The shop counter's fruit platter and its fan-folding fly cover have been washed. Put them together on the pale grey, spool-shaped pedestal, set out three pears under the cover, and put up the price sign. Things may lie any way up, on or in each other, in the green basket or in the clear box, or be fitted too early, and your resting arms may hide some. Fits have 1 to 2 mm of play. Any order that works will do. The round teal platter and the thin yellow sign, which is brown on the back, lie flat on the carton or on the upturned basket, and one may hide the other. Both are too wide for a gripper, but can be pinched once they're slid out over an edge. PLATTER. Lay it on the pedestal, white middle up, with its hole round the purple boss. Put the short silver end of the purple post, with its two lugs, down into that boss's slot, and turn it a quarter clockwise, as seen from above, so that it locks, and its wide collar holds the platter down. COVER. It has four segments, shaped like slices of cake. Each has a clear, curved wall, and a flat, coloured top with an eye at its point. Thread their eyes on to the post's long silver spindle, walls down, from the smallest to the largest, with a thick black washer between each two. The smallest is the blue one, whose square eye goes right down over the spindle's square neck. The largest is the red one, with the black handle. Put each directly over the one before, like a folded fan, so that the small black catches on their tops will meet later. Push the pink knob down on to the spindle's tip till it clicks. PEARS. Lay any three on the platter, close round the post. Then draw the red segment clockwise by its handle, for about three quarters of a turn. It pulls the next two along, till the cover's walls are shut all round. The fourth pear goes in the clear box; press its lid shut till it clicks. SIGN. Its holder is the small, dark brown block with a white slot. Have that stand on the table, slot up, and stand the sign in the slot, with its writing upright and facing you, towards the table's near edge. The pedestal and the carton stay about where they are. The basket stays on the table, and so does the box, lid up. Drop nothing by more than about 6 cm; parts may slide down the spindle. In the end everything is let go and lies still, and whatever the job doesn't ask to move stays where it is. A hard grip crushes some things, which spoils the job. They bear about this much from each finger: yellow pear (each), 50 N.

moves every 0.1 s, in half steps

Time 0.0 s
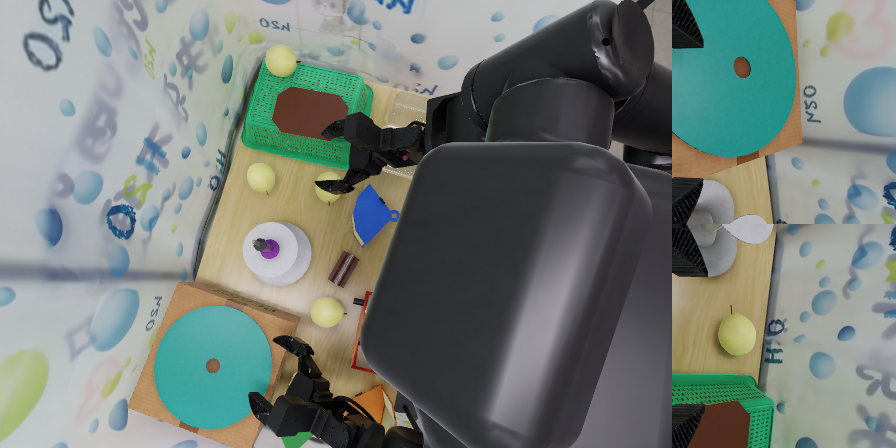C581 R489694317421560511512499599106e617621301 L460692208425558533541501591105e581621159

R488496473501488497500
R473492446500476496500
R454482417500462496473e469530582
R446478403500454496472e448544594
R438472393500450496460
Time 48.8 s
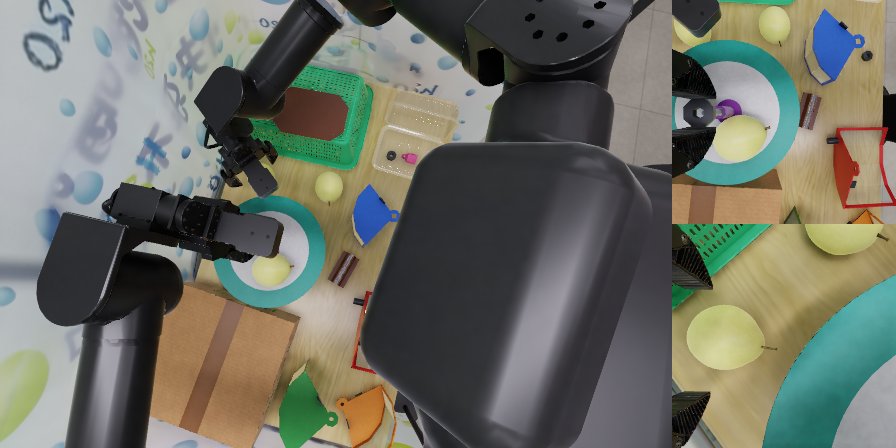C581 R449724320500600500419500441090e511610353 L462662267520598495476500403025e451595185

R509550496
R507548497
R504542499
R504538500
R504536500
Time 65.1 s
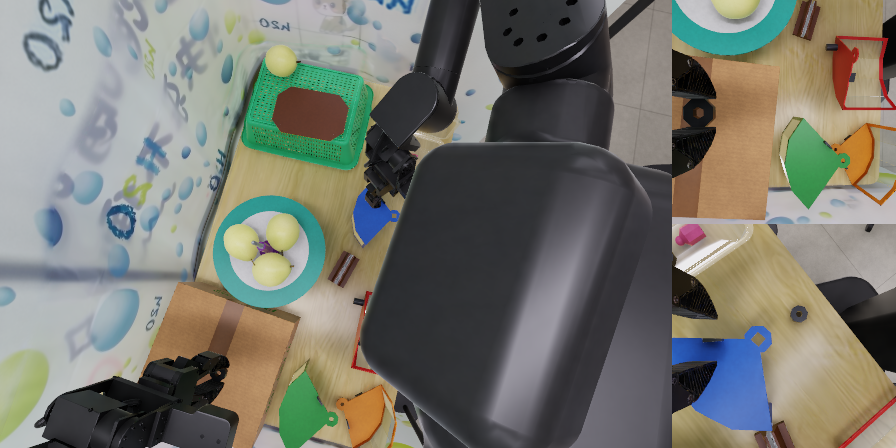C581 R531712299508599488419500442038e555602371 L449663209520598495476500403025e467586141

R496500501500500500488
R498500501500500500488
R496500501501500502490
R498500501501500502493
hold
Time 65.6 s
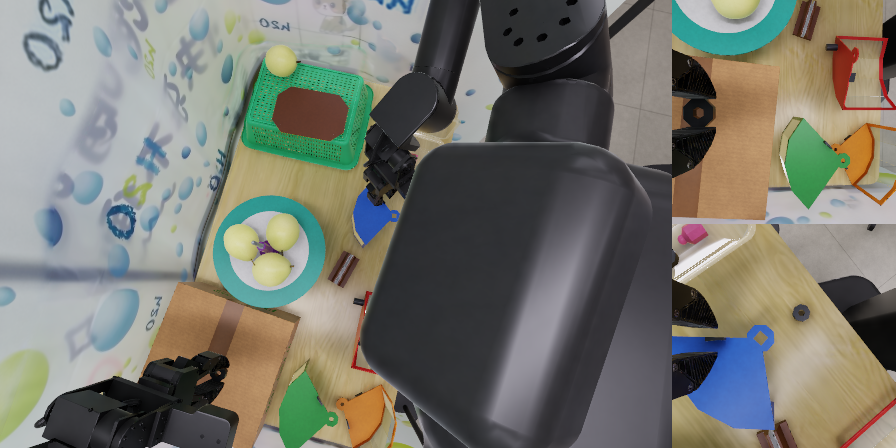C581 R530712300508599489419500442021e554602371 L449663209520598495476500403025e467586141

hold
hold
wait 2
R504518499
R505536496
R507540497
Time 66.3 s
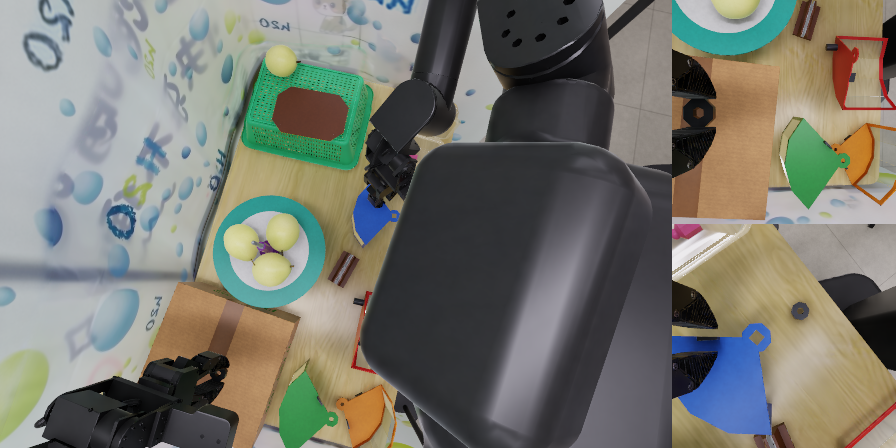C581 R531716299507599488419499442020e553604370 L449663209520598495476500403025e467586141

R506536498
R504520500502502499480
R501508502502502499480
R501502502500500500488
hold
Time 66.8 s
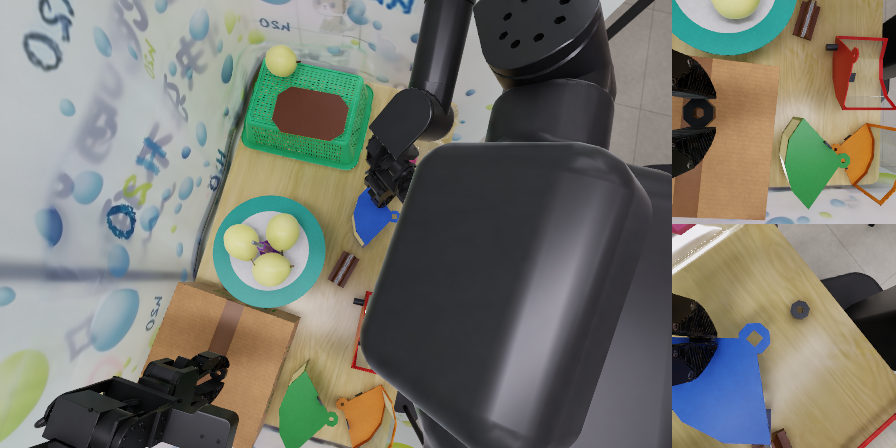C581 R531720298507599489418499443005e552606370 L449663209520598495476500403025e467586141

hold
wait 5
R500486500
R500470500
R485428495492508501496
R471396492485516499496
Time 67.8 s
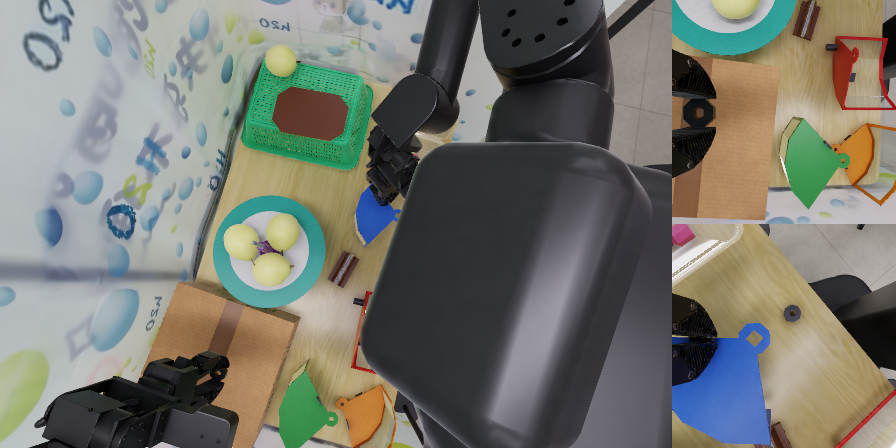C581 R532710298509598485416499446005e556600371 L449663209520598495476500403025e467586141

R451378489481526501496
R441372486477532502496
R432374485475538503496
R429378486478542504496
R422386486481550505496
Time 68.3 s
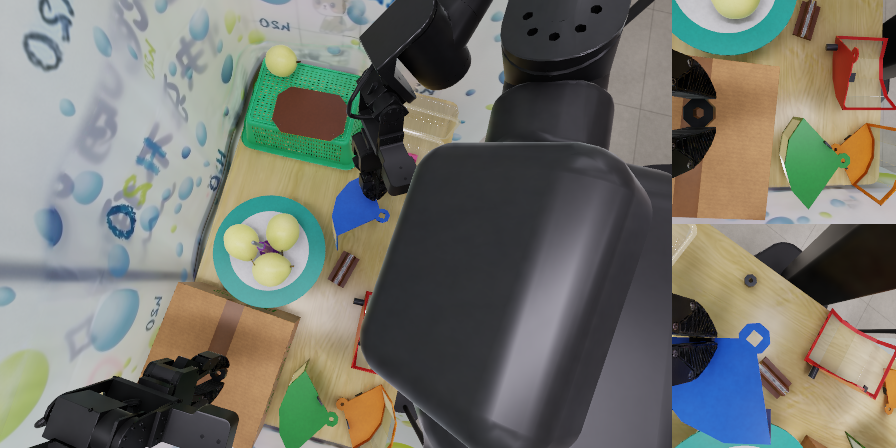C581 R520679293503592461402495480005e570584372 L449663209520598495476500403025e467586141

R418392486482556503496
R415412485486558503496
R412428486491560504496
R417448484498558501496
R411458484504562499496e365504516
